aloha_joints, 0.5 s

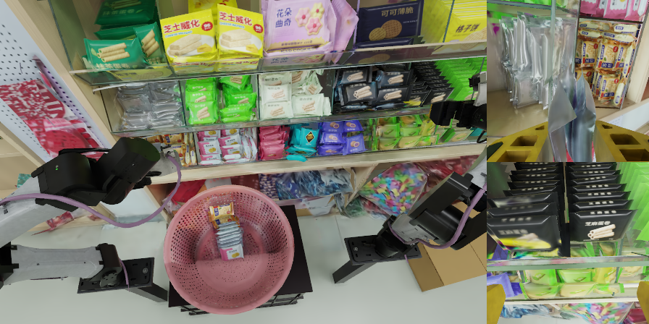R joints -52 70 75 -52 -41 -34, 272 -571 302, 84 -1 -55, -1 -100 -1, 94. L joints -66 62 76 -68 -46 35, 203 236 312, 82 -8 -56, -57 -11 -81, 26. Camera -193 26 846, 54 -3 -84, -9 -100 -2
[-1.156, 1.090, 1.324, -1.182, -0.802, 0.618, 0.28, -0.905, 1.215, 1.313, -0.909, -0.714, -0.590, 1.00]

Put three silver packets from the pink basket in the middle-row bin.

[-0.719, 1.065, 1.339, -0.796, -0.458, 1.055, 0.24, -0.905, 1.215, 1.313, -0.909, -0.714, -0.590, 1.00]
